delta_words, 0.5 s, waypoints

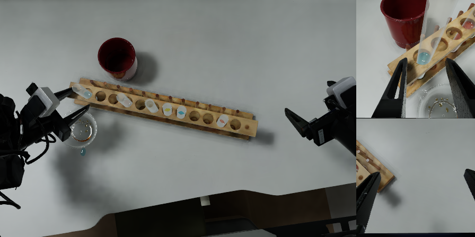R 255 767 168, -42 63 66, 85 1 53, 94. L -208 836 181, 71 38 59, 63 0 -77, 41. Camera 935, 0 99 17, 100 0 0

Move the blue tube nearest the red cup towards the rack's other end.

R right 0 tipaway 0 open 1 L right 22 away 13 tipaway 1 cw 3 close 35
